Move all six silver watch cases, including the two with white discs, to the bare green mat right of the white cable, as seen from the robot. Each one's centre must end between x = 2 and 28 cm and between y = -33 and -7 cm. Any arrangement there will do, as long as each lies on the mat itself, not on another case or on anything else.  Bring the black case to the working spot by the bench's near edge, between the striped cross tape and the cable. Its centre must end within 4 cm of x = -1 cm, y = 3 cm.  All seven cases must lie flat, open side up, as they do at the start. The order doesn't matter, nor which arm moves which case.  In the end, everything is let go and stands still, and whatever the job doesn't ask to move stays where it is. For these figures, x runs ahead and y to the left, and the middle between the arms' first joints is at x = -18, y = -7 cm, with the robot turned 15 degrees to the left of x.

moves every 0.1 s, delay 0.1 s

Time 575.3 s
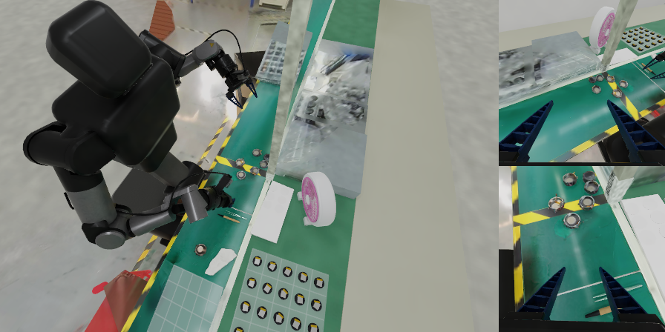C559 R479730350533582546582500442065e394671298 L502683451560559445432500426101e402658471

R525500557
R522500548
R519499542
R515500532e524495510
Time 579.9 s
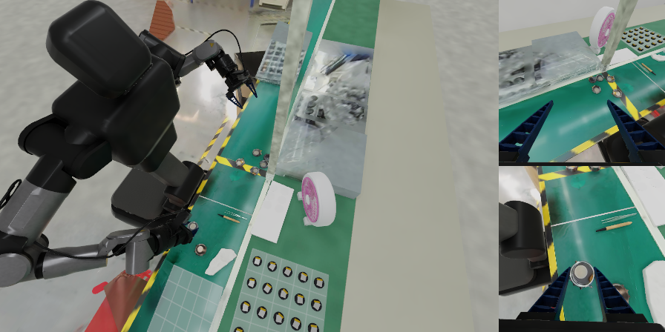C559 R440729309534581548582499443044e362636268 L502683451560559445432500426101e402658471

R486518481
R493520489
R498516498
R500512500
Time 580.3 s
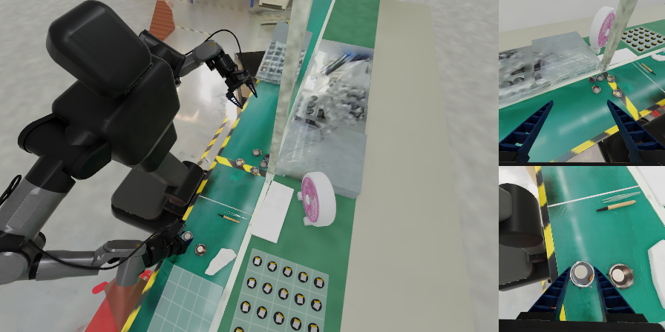C559 R435736302533582546582499443044e360636270 L502683451560559445432500426101e402658471

R501506501
hold
hold
hold
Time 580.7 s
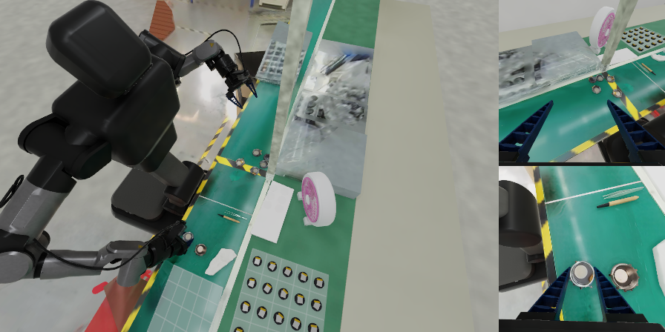C559 R435738302533582547582500442044e360638270 L502683451560559445432500426101e402658471

R500500500500500500523
R500500500500500500523
R500500500500500500519
hold
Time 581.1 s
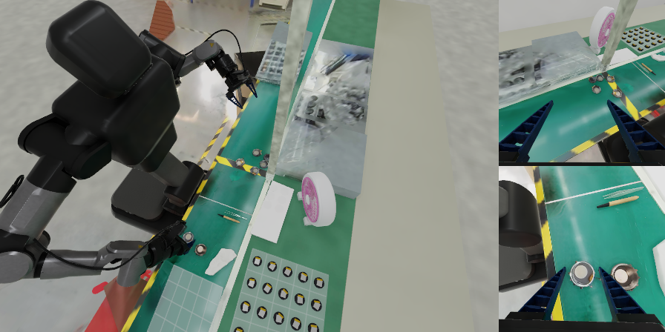C559 R435738302533582547582500442064e360638270 L502683451560559445432500426101e402658471

hold
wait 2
R500490501
R501480501
R510477509
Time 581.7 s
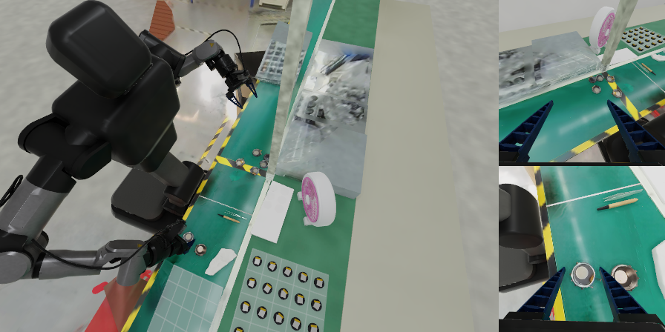C559 R435735302533582547581500442065e360637270 L502683451560559445432500426101e402658471

R519479520500499499500
R530486533501498498500
R536493540502499498500
R543496549503499497500
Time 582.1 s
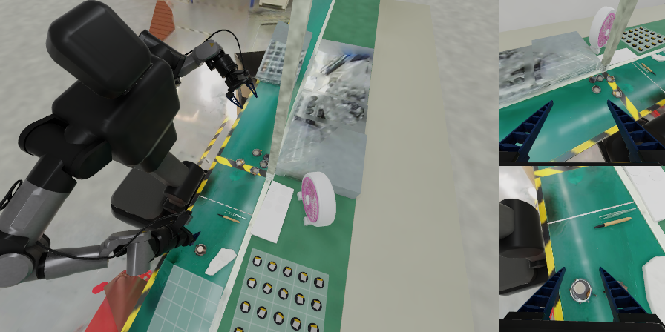C559 R444729311533582547581500442065e364638269 L502683451560559445432500426101e402658471

R546497552503499497500
R547497553504499497500e533547526
R547498552504499497500e536544530
R547499552504500497500
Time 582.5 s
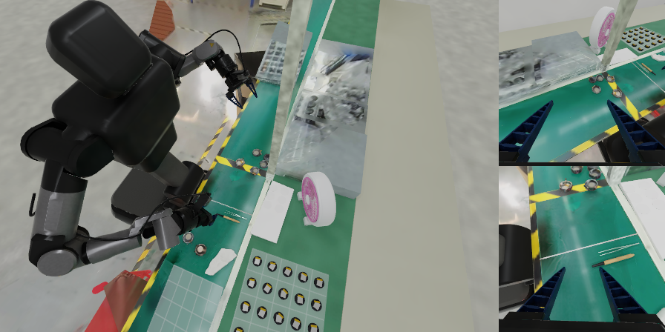C559 R461729331535579550582500442065e377655277 L502683451560559445432500426101e402658471

R546499552503499497500
R545499552503499497500
R545498551504499497500
R545499551503499498500
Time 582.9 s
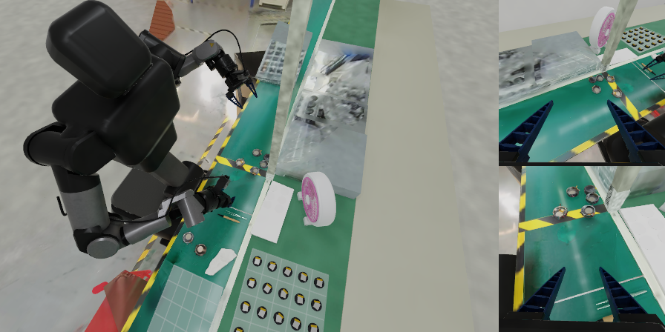C559 R480729352538575554582500442065e393667290 L502683451560559445432500426101e402658471

R545499550503500498500e542513543
R542498550503500498500e539508542
R540499546503500498500
R535499539
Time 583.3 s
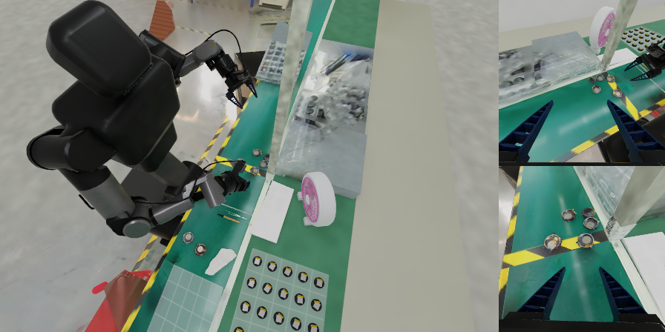C559 R497730372540572557582500442065e409671306 L502683451560559445432500426101e402658471

R529500533
R523500526
R519499521501500499500e525488508
R510499511e516491499
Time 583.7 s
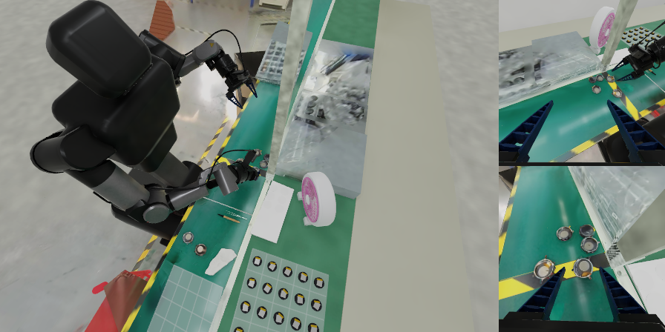C559 R508730385541571558582500442065e421669316 L502683451560559445432500426101e402658471

R503501501
R500502497
R500501498
hold
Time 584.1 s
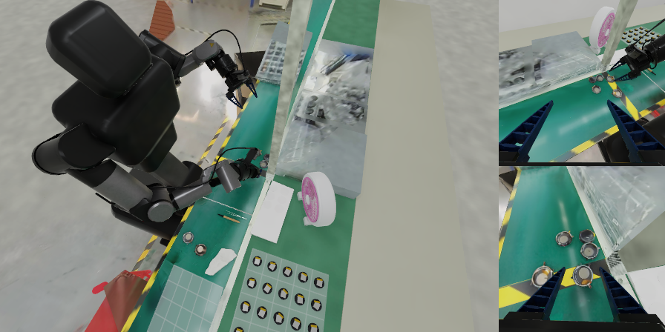C559 R510730387541570558582500442065e424667316 L502683451560559445432500426101e402658471

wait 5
R500508500
R500515500
R499517500
R499514502e508495498
R500511502e509494496
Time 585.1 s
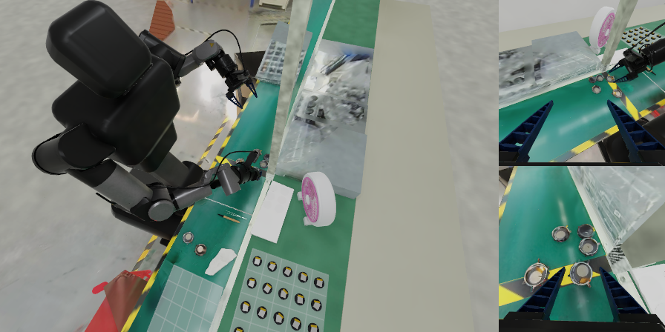C559 R510735386541570558582500442065e425667316 L502683451560559445432500426101e402658471

R500509498
R500505498
hold
hold
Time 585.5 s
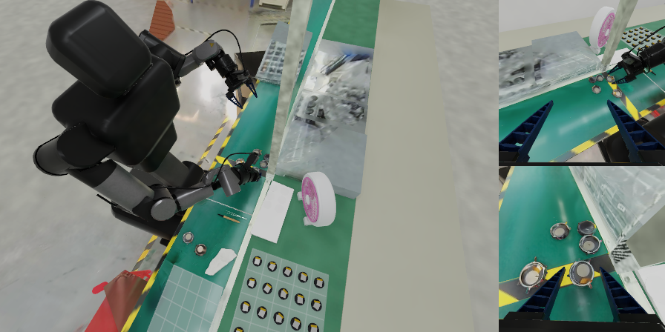C559 R510738386541570558582500442065e426666316 L502683451560559445432500426101e402658471

hold
hold
R500500501500500500460
R500500501500500500460
R500499501500500500460
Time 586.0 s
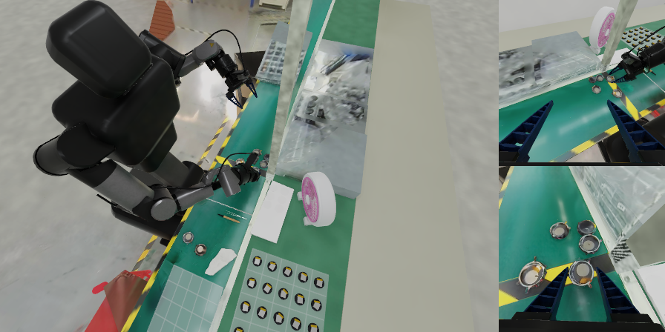C559 R510738386541571558582500442048e426666316 L502683451560559445432500426101e402658471

R500499501500500500460
R500499501500499500460
R500500501500499500460
R500491500
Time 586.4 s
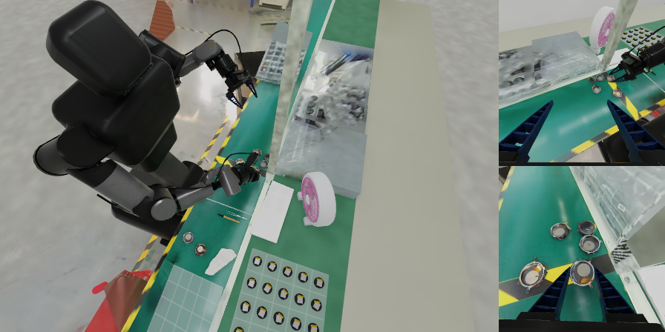C559 R510738386541571558582500443043e426666315 L502683451560559445432500426101e402658471

R499482500
R494478489
R489479479
R481487467e480499463
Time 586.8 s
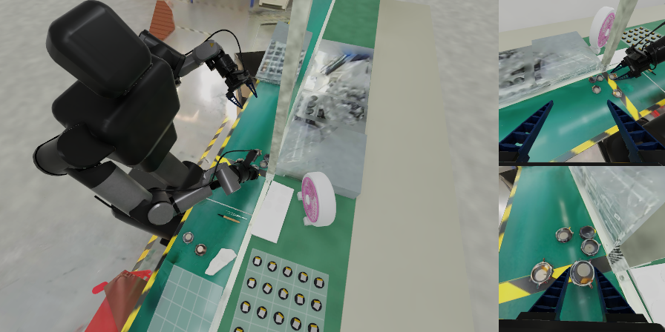C559 R508731384540571558582500443043e424666310 L502683451560559445432500426101e402658471

R476491462e475499461
R469499453
R467500450
R466501445
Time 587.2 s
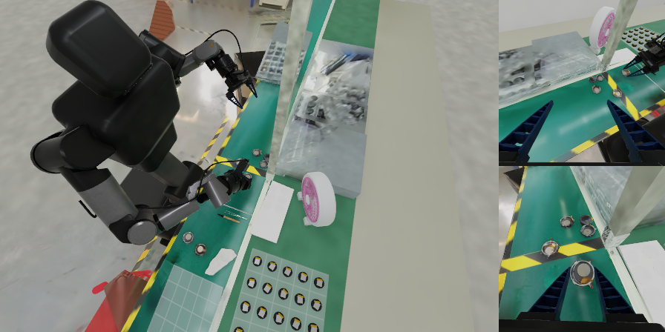C559 R498727368540570559583500444043e414665295 L502683451560559445432500426101e402658471

R464501444
R463502443
R463502443e455483472
R464501443e456482477
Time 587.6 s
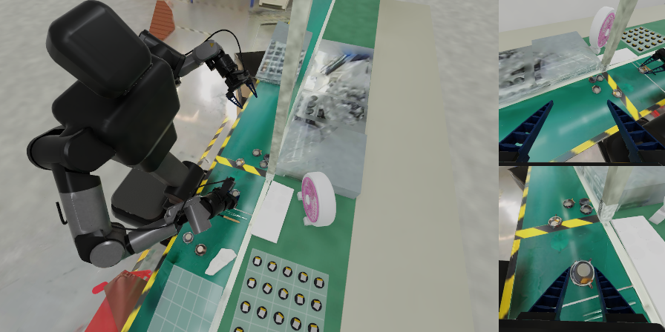C559 R483727346540570559583499444043e398658279 L502683451560559445432500426101e402658471

R463501443
R464501444
R465502445
R469504450
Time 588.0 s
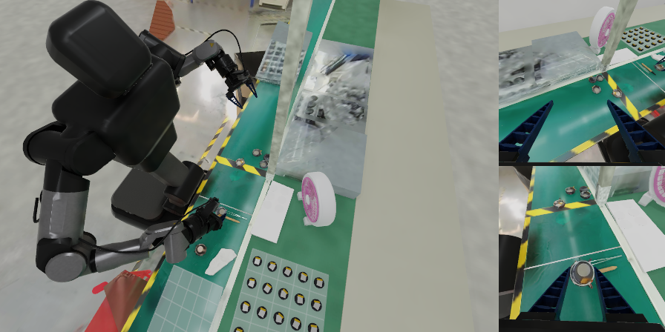C559 R469727324540570559583499444044e382650271 L502683451560559445432500426101e402658471

R471506454
R475509463
R479514468e485503506
R487518480e492510509
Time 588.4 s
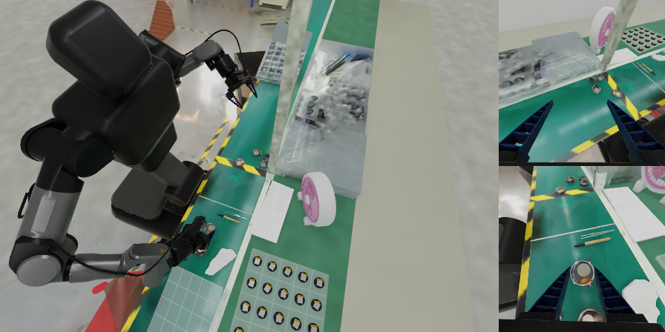C559 R458730307540570558583499444044e374645269 L502683451560559445432500426101e402658471

R494520490
R498515497
R500511499
R501505501
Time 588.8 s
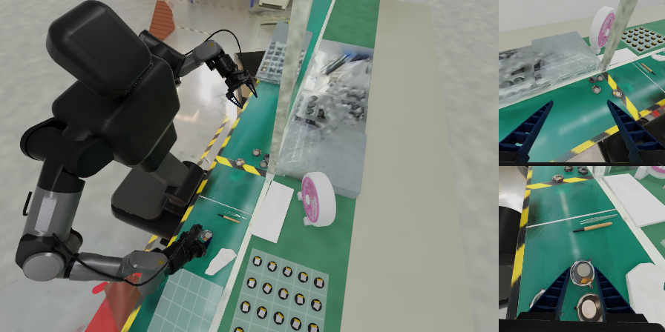C559 R456737303541571558582500443044e373649272 L502683451560559445432500426101e402658471

R500502502
hold
hold
R500500501500500500523 L500500500500500500465
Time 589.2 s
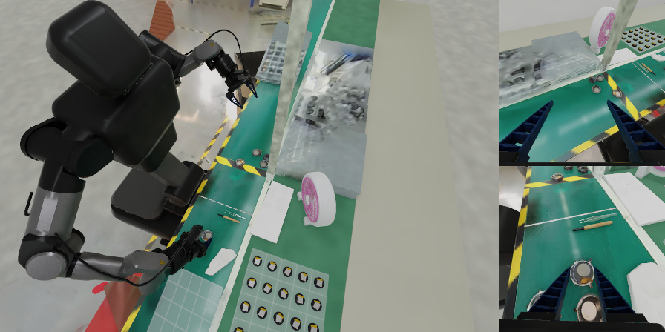C559 R456737303541571558582500443044e373650273 L502683451560559445432500426101e402658471

R500500501500500500523 L500500500500500500465
R500500501500500500519 L500500500500500500478
L500500500500500500495
hold
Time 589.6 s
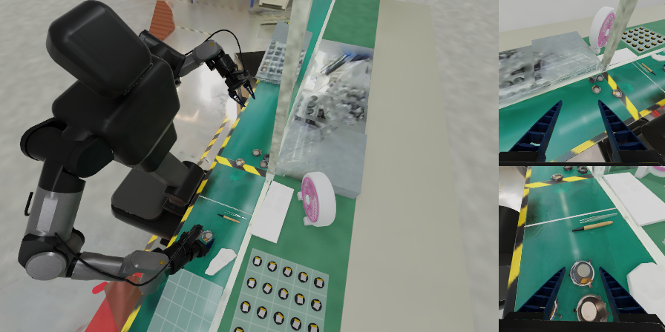C559 R456737303541571558582500443065e373649272 L502683451560559445432500426067e402658471

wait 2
R500491500 L498508493501502500500
R500482500 L497515486502505501500
R498473492499501500500 L495523476502509501500e497493506
R496469487 L494528471503512501500e499490510
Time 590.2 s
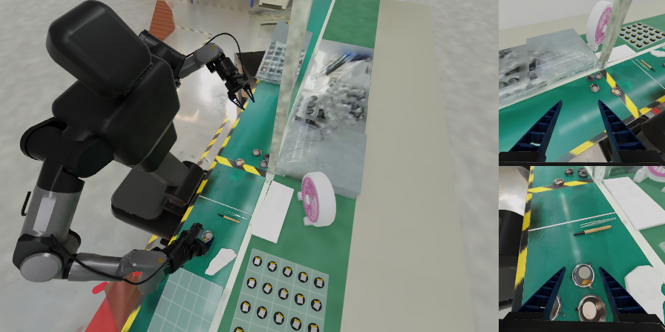C559 R456732304541571558582500442065e372646271 L501687448557560444429502430067e402658470

R491469474499504501500 L490534470505514504500
R487471463498506501500 L492534469506516503500
R483477452497507502500 L493531468506518502500
R481480446497507502500 L493529469506518503500e524494516
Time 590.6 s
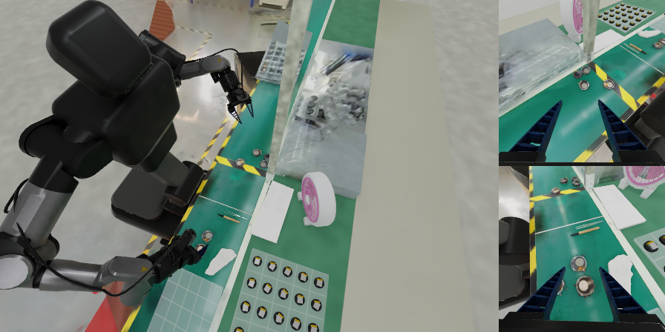C559 R453720293544571555578500437065e366636267 L498701435542566438415504447067e406657474

R480482442497509502500e485481499 L494527470506518503500e527491518
R480482442497510503500e487484500 L492528471506518503500
R481484448498508502500 L493526469506518502500
R484485451498507502500 L493525468506518502500
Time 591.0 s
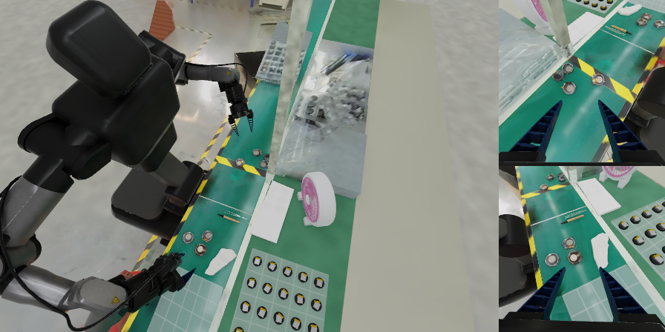C559 R445713271547574547570500429065e361628266 L495712423523573436405504470067e416656478

R486487459498506502500 L493525465506518502500e538501502
R489487464498504501500 L493525463506518503500e541501499
R491491472 L492524464505516502500
R494492477499502500500 L493521463504514502500
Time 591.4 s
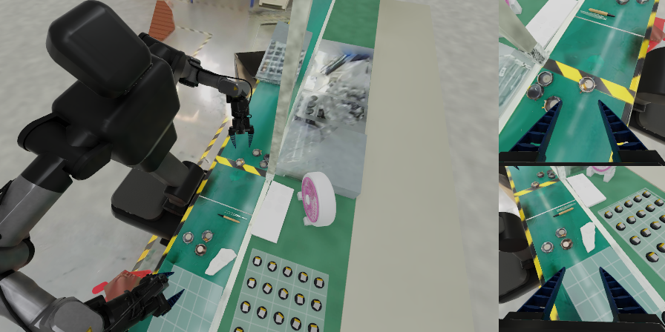C559 R439708256549576543565501424065e360624265 L492723409504579439400502495067e430658477

R499494487 L493516468503510502500
R501497495 L496511473502507500500e521503491
R501498499 L497507485501504500500e513498498
R501498499 L499502497
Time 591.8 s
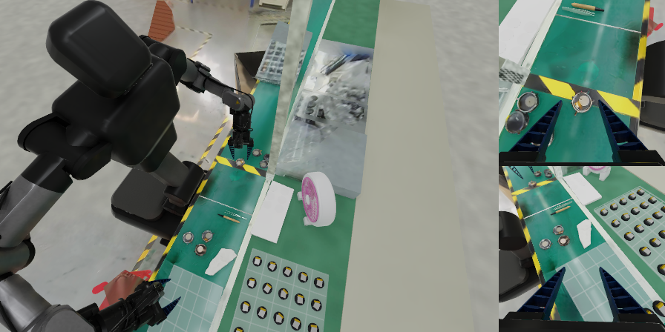C559 R438707251549576542564500423065e361624264 L490729397495582442400500508067e439662472

R501498499
R501498498
R501498498
R500498499
R500498499
R501499499
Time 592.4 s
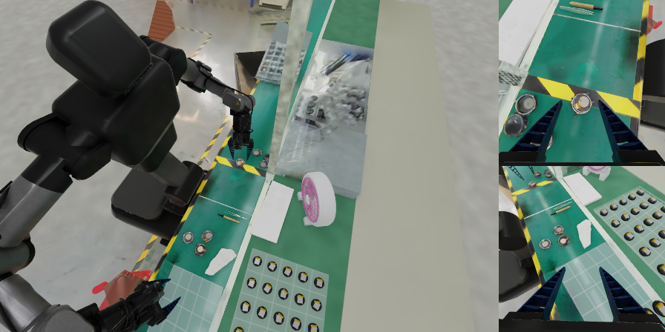C559 R438707251549576542564500423065e361624264 L490729397495582443400500509067e441661472

R501498498
R501498498
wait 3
L500509499
L499517499
L497518499
L497515499
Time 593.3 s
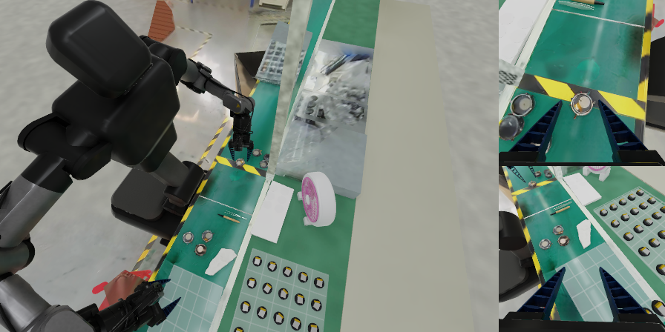C559 R438706251549576542564500423065e361624264 L490733397495582443400500509067e440662471

L498512499
L498509499
L499505499
L500502499
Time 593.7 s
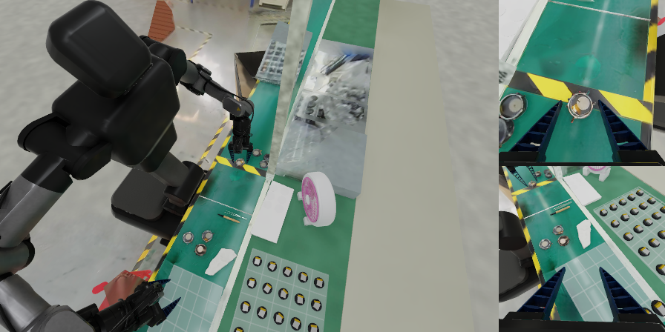C559 R438706251549576541564500423065e361624264 L489738397495582443400500509067e440663470

hold
hold
hold
hold
L499500500500500500460
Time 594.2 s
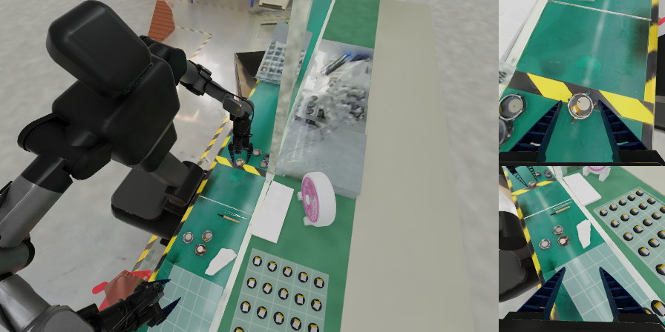C559 R438706251549576541564500423065e361624264 L489738396495582443400500509067e440663469

L499500500500500500460
L499500500500500500460
L499500500500500500460
L499500500500500500460
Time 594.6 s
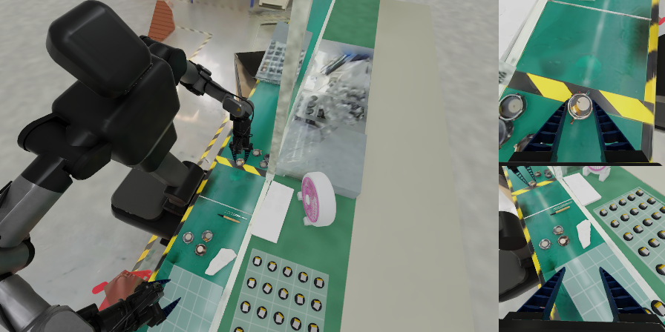C559 R438706251549576541564500423065e361624264 L489738396495582443400500509044e440663469

L500500500500500500460
L500491500
L499482499
L495479491
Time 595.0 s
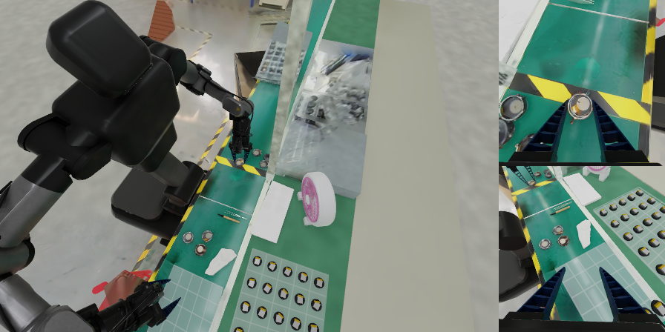C559 R438706251549576541564500423065e361624264 L489736396495582443400500509044e440663470

L489480483
L482485472
L477491464
L472495454e501511485
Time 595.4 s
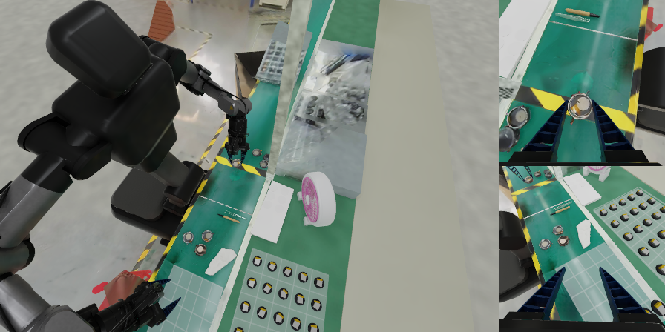C559 R438706251549576541564500423065e361624264 L484729388495582443400500508044e439664469

L470497449e502513480
L468498446
L466498444
L466498443
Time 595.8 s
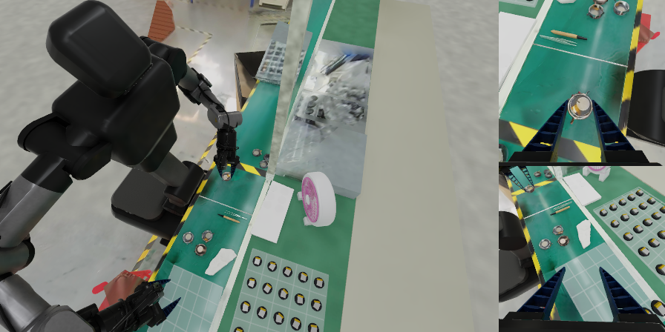C559 R438706251549576541564500423065e361624264 L472728367496582443400500508044e438670459

L466497443
L466498444e502512461
L465499445e505508461
L467499447
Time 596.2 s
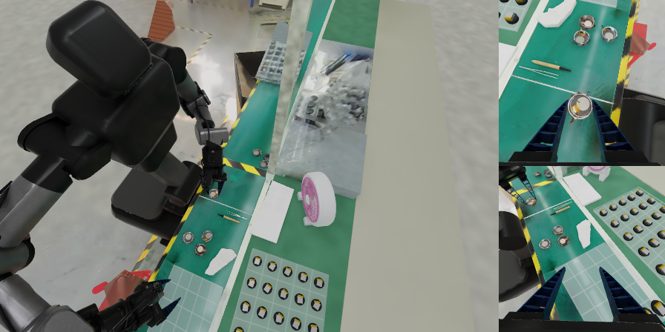C559 R438706251549576541564500423065e361624264 L458728344495582443400500508044e437676442

L468499448
L471501453e505501462
L474503458e510498466
L481508466
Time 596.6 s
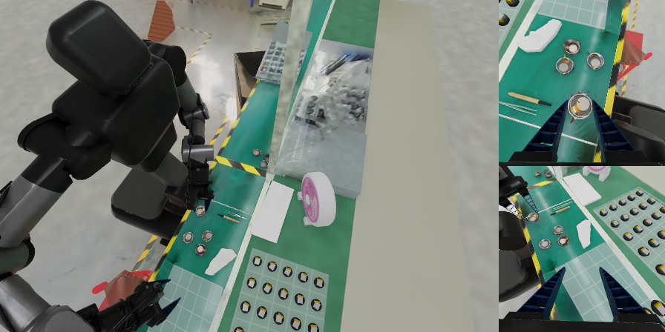C559 R438706251549576541564500423065e361624264 L446728324495582443400500508044e437678426

L482511471
L489517484
L494520492e516496495
L500518499e523496500
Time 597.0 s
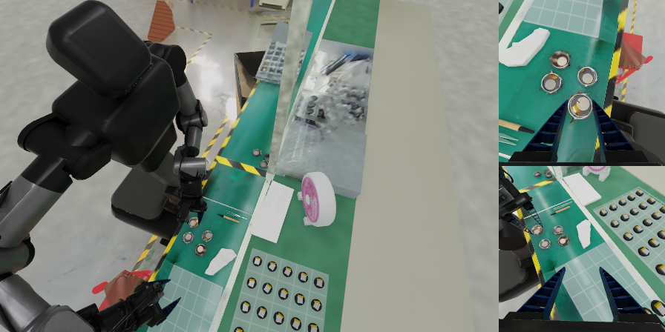C559 R438706251549576541564500423065e361624264 L439733314495581442400500509044e437677418

L503513501
L501507501
L500503501
Le506499501
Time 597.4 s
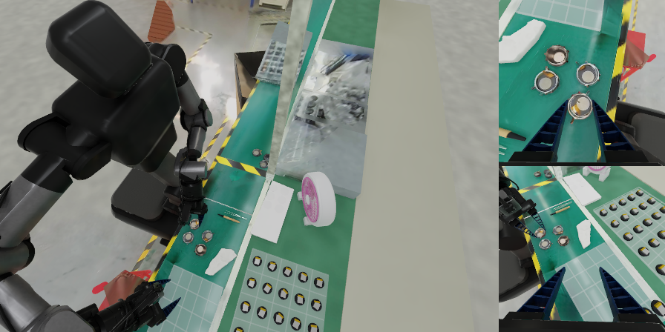C559 R438706251549576541564500423065e361624264 L439737313495582443400500509044e442676417

Le506499501
L502501502
L502501502
hold
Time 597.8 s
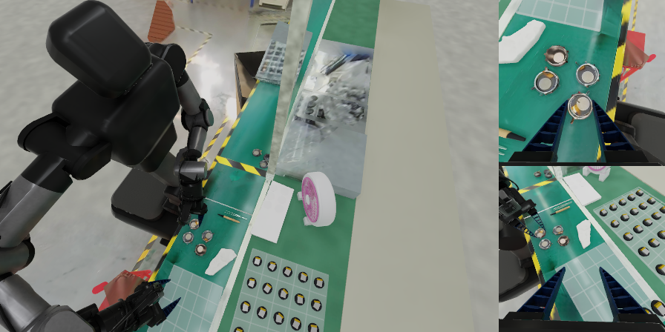C559 R438706251549576541564500423065e361624264 L439737313495582443400500509044e443676417

hold
hold
L501501500500500500523
L501501500500500500523
L501501501500500500519
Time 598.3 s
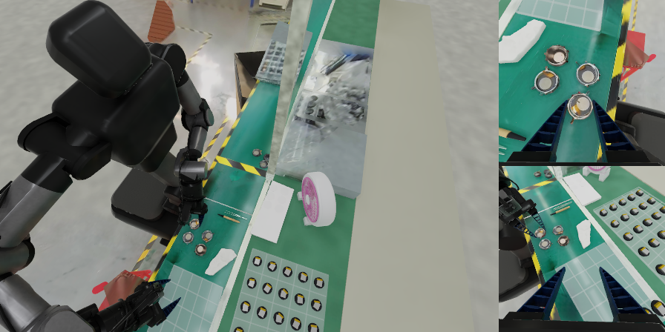C559 R438706251549576541564500423065e361624264 L439737313495582443400500509054e443676418

L500501501
hold
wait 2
L501490501
L501481501
